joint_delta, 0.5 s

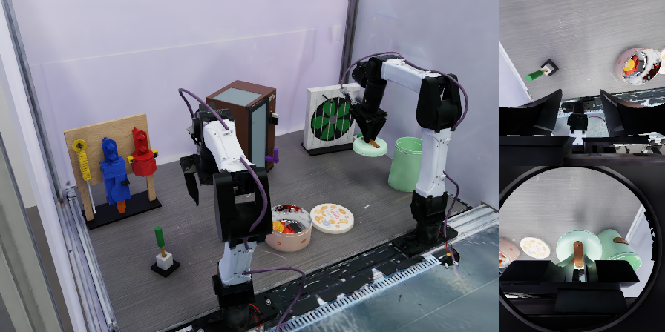R joints -6 100 97 -77 -1 -7, 316 -343 182, 18 -1 -98, 1 -100 1, 20. L joints -13 68 72 -70 -2 -3, 225 259 204, 41 -7 -91, -16 -99 0, 78. Camera -624 606 853, 75 -40 -52, -47 -88 0

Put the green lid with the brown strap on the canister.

R333486615374491495480 L500500500500500500501
